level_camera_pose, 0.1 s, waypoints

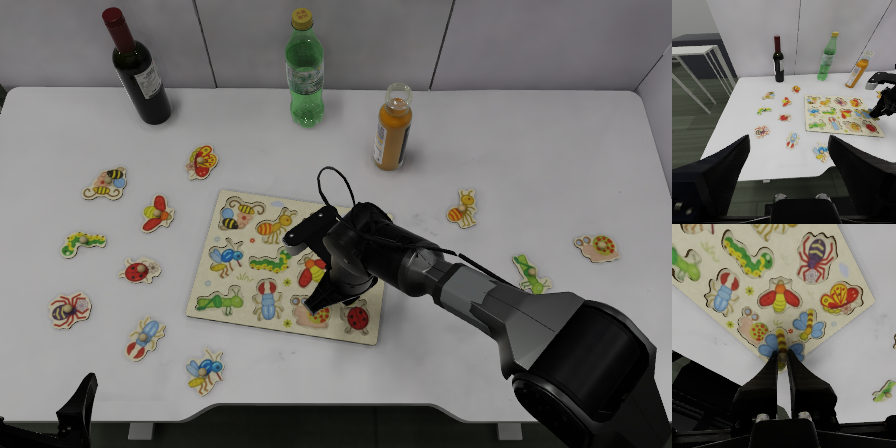R 23 771 269, -5 100 7, 77 0 64, 11. L -308 609 105, 3 54 84, 100 2 -5, 99. Camera 847, 1 90 43, 100 -1 0
R506693317495600507577500564011 L423652276503554584600502495099

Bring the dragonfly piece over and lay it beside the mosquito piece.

R496694311495600505569500572000
